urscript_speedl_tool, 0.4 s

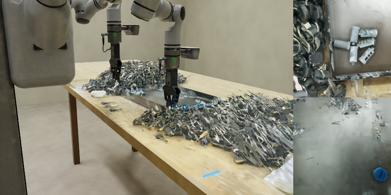R 92 282 1006, 0 100 0, 45 0 -89, 24. L -129 201 1159, 0 100 0, 45 0 -89, 26. Camera 298, 0 25 97, 100 0 0

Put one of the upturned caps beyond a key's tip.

speedl(in_tool([-0.001, -0.001, 0.003, 0.01, 0.00, 0.00]), a=5) # right
rq_move(220) # right
speedl(in_tool([0.003, -0.002, -0.002, 0.00, 0.01, 0.00]), a=5) # left
rq_move(158) # left
